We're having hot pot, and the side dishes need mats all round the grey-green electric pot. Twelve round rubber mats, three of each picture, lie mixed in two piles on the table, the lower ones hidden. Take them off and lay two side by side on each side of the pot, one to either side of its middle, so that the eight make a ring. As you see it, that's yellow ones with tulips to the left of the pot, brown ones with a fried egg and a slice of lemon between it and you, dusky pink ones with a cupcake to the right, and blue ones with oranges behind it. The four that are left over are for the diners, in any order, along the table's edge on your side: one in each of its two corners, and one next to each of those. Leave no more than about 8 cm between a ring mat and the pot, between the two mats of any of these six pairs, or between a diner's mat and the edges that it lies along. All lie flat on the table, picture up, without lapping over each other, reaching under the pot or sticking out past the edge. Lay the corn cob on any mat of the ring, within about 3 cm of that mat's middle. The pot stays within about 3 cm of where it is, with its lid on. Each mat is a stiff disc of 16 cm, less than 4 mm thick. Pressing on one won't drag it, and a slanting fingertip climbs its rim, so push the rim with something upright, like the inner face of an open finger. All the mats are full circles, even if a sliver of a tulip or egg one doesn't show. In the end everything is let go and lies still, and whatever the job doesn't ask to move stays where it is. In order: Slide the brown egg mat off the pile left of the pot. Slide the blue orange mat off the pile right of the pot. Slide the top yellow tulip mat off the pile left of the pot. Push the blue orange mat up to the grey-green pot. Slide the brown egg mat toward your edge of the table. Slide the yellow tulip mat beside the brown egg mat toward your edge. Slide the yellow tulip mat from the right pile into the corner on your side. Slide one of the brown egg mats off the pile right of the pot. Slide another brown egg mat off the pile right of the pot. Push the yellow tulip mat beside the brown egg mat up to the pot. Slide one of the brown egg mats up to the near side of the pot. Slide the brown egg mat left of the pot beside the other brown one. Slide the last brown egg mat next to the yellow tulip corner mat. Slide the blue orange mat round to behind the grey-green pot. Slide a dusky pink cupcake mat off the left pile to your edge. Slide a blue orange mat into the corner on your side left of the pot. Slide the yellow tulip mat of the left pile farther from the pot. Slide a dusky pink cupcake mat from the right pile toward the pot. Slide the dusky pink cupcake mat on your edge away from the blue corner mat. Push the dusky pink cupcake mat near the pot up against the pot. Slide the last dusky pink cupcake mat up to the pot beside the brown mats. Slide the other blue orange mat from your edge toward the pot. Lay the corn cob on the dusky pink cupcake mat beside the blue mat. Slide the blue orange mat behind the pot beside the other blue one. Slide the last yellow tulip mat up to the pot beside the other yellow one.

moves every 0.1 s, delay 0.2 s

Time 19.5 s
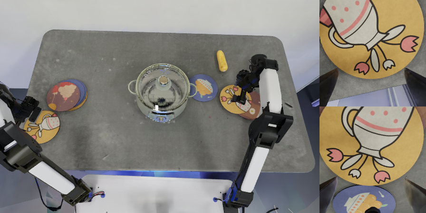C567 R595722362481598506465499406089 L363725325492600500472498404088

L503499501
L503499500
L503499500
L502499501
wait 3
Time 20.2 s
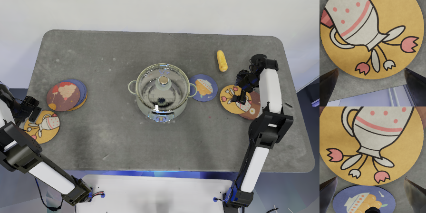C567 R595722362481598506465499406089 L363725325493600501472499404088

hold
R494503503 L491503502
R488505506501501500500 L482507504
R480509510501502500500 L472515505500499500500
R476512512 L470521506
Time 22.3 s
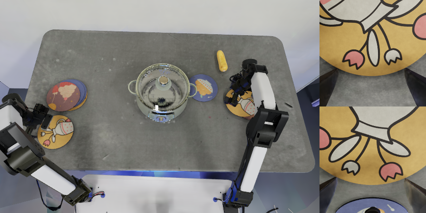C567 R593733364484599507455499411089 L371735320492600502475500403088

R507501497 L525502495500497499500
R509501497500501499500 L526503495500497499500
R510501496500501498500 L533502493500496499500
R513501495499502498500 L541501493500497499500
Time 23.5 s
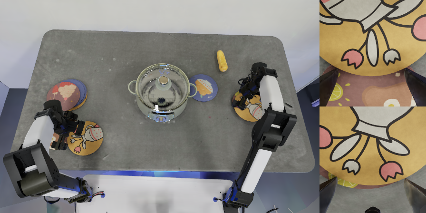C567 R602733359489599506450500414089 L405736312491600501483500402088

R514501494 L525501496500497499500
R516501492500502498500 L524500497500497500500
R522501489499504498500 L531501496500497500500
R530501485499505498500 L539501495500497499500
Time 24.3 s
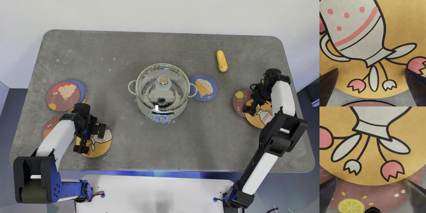C567 R615733352492600506442500419089 L427736309491600501486499401088

R521501488499504499500 L525501496499497498500
R515501491500503499500 L525501497499496499500
R515501490500504499500 L532501498
R520500486499506499500 L541501497
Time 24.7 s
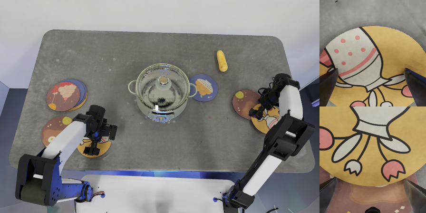C567 R623733346493600505436499423089 L438736307491600500487499401088

R515500490499504499500 L527501498500498498500
R510501493500503499500 L527501498500498498500
R508501493 L533500499
R510500493500503500500 L536500499
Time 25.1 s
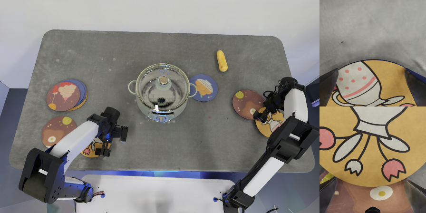C567 R628733342494600505432500427089 L449736305490600500487499401088

R508502495 L535501498501497499500
R505504496 L535501498500497499500
R505503495500502500500 L530500499
R508502494 L523500499
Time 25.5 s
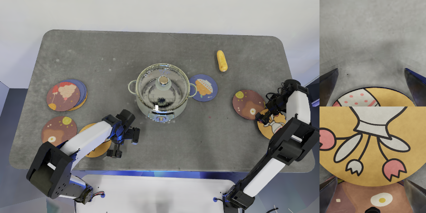C567 R631733340494600506430500429089 L462736304490600500487499401088

R507504495499502500500 L512501499
R505506496 L506501500
R504509497500501499500 L501503501
R505510496 L499505502
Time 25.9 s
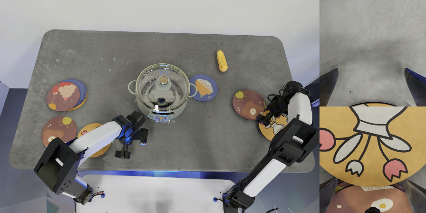C567 R632734339494600506428500430089 L468736303491600500489498401088

R506506495499502499500 L499504502
R506503495500503500500 L500503501
R509502492500504500500 L501502501
R513501488499505500500 L501502501
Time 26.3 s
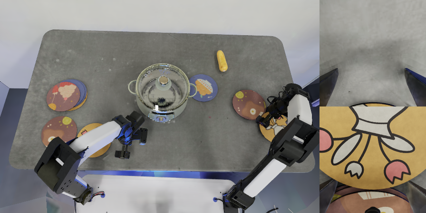C567 R633736338494600506427500431089 L468736303490600499490498401088

R518501481500507500500 L502502501
R521501476500509500500 L502502501
R523501471500510500500 L501501501
R523501469500510501500
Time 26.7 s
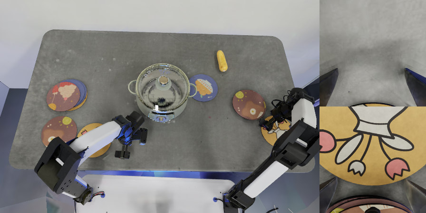C567 R638737332495600507423500437089 L468737304490600499490498401088

R516501478500507501500
R513501480501506501500
R512501479501505501500
R511501479501504501500
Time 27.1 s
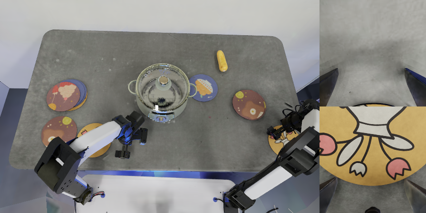C567 R645736322495600508415500447089 L468737304491600500490499401088

R508500485
R503500493
R502500497
R500492500
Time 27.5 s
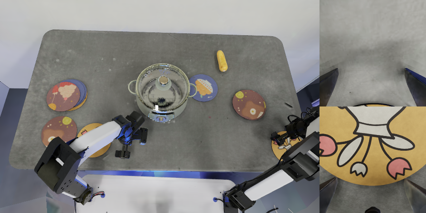C567 R648736316495599509413500451089 L468737304491600500490499401088

R500486501
R500487501
R499489501
R499490501
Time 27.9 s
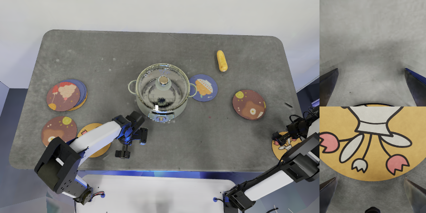C567 R648734315494599509413500451089 L468737304491600500490499401088

R499489502
R499491501
R499492501
R500491501
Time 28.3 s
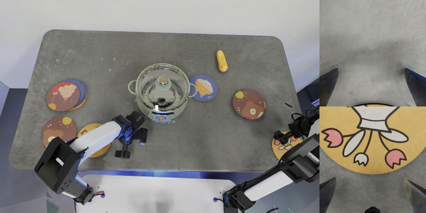C567 R648730316494599509413500450089 L468737304491600500490499401088

R500490501
R499493501
R499497501
hold
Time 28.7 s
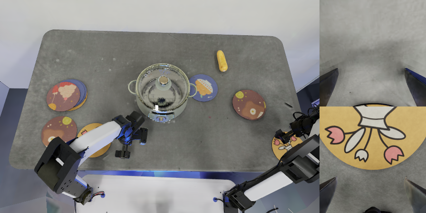C567 R648727316494599509413499450089 L468737304491600500490499401088

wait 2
L500492500
L499484500
L498472500
L496464501
L496475500
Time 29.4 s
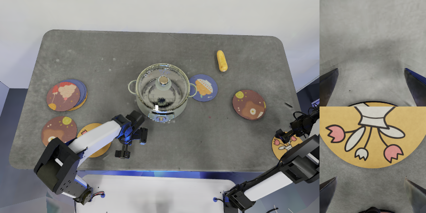C567 R648727316494599509413500450089 L468734304491600499489498401088

L496488499
L497495500
L498495502
L498495502
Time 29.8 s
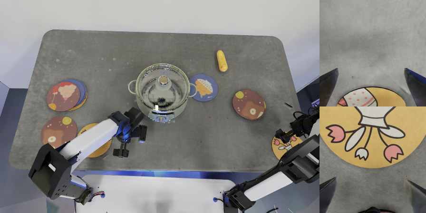C567 R648727316494599509413500450089 L468728303491600499489498401088

L499495502
L499495502
L499497501
L499498501
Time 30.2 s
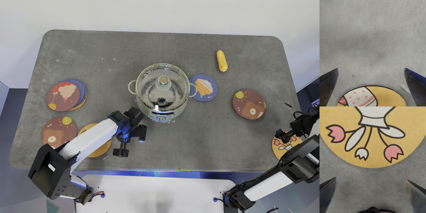C567 R648727316494599509413500450089 L468727304491600499490498401088

hold
hold
hold
hold
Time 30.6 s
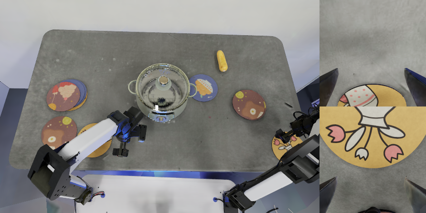C567 R648727316494599509413500450089 L467726304491600500489499401088

R500500500501489499500 L495500499501496500500
R500500500501478498500 L491500499501492500500
R500500500502460496500 L485501498500487500500
R500500500503448495500 L482501497499485500500
R500500500503440494500 L479501496499482500500
R501500500503437494500 L477501495499480500500
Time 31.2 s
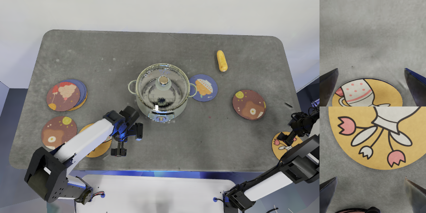C567 R648727316494599509434503425089 L463726304491600500500500400088

R501501500503436494500 L476501494499478500500
R501501501504435494500 L477501494499478500500
R500501501504435494500 L477501494500479499500
R501500501504435494500 L477501495500479499500
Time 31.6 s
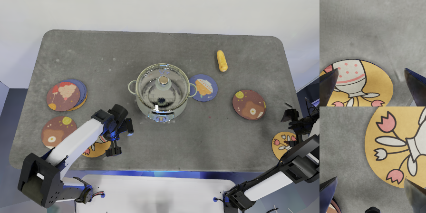C567 R648726316494599509505509401089 L454726304491600497526500403088

R501501501504435494500 L477501495499479499500
R501501502504435494500 L477501495499478499500
R501501502504435494500 L477501494499478500500
R501500502504435494500 L478501495500479500500
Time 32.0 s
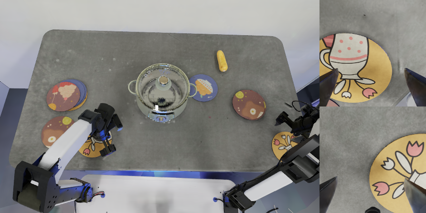C567 R648727316494599508575510435089 L445725303492600495551500414088

R500500502504435494500 L478501495500479499500
R500501502504434494500 L478501495499480499500
R500501502504434494500 L481501495499482499500
R500501502504435494500 L484501496499485499500
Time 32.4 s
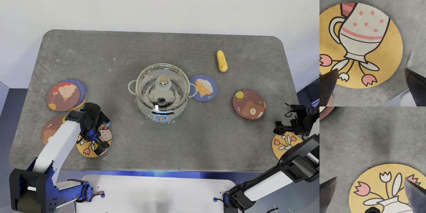C567 R648727316494600507599505509089 L435725302493600494572500431088

R499500502504435495500 L489501497500488499500
R499500502504435495500 L492501497500491500500
R499500502504441495500 L496501498500495500500
R499499502504448496500 L499501499
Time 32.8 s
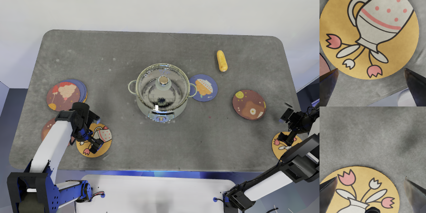C567 R648727315495600507562498578089 L429725301495600492584500445088

R491498515502463496500
R483497527500475495500 L501501498
R484498524500485497500 L501501499
R485499522499488497500
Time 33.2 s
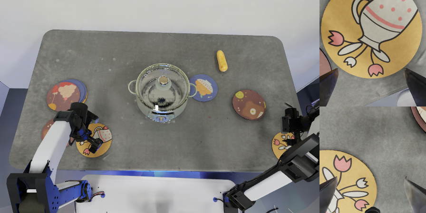C567 R647726318497600507510493599089 L429725301495600492585500447088

R485499524498488496500
R481499529499486496500
R480499528499486496500
R481498528499486496500
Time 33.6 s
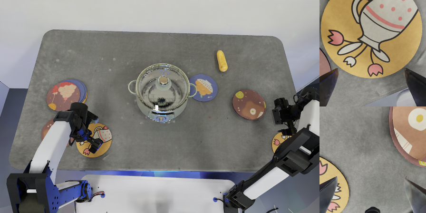C567 R641725329503600505492495600089 L429725301495600492585500448088

R482498527499487496500
R481499528499486496500
R482500526499486496500
R483500524499487496500
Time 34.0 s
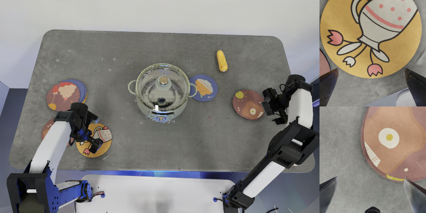C567 R634724341508599506474497597089 L429725301495600492585500448088

R490501514499492498500
R492501511499494498500
R492501511500494498500
R490501512500493499500
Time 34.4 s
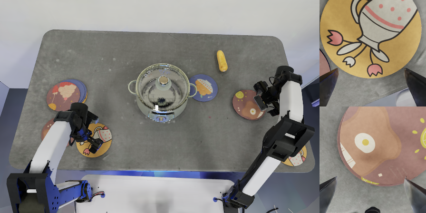C567 R630723350513599507462499592089 L429725301495600492585500448088

R492501511500494499500
R495502508500495499500
R495502507499495500500
R495502507500496500500
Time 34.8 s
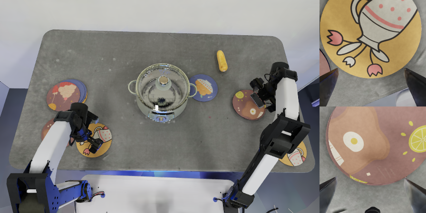C567 R627723354515599508455500590089 L429725301495600492585500448088

R495502506500496500500
R495502506500496500500
R496502505500497500500
R497502503
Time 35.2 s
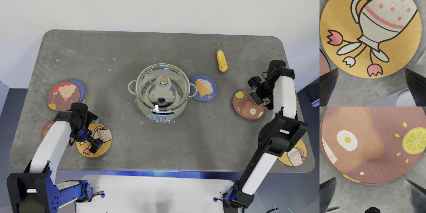C567 R625722357516598509452500588089 L429725301495600492585500448088

R498502501
R499503500
R499503500
R499503500
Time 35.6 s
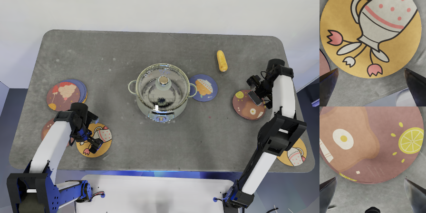C567 R625722358517598509450500587089 L429725301495600492585500448088

R499503500
R499502500
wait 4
R507504505 L495504491
R515507510 L490507483
R523513513499499500500 L485512477
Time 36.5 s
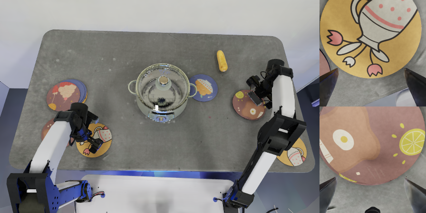C567 R625723358516598509450500586089 L429726300495600492586500448088

R525516514 L482516476
R518513510 L486512483
R511513506 L491512491502502501500
R508514506 L492516495
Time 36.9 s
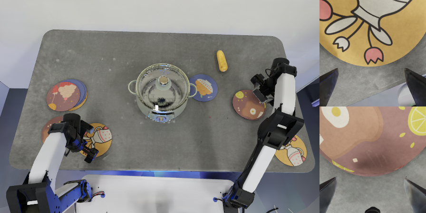C567 R634728363517598509449501586089 L423731291496599490586499449088

R501512503 L495513499
R495507498 L498507505
R491502496 L503503511
R491499498 L506502515
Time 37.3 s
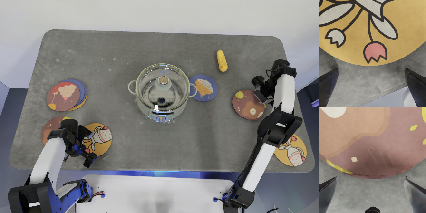C567 R636733363516598507449502586089 L422736289496600491586499448088

R487498495502500501500 L512500524
R482499491 L517500531
R475499486499501503500 L521500536
R472499484499501504500 L521500538502498499500
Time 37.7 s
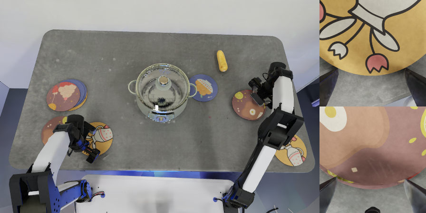C567 R632734361516598508448501586089 L425737294493599490585500447088

R473499485499501504500 L519500533502497499500
R471499484499501503500 L519500534503497499500
R469500481499501503500 L518500534502498499500
R469500481499501503500 L518501534503498499500
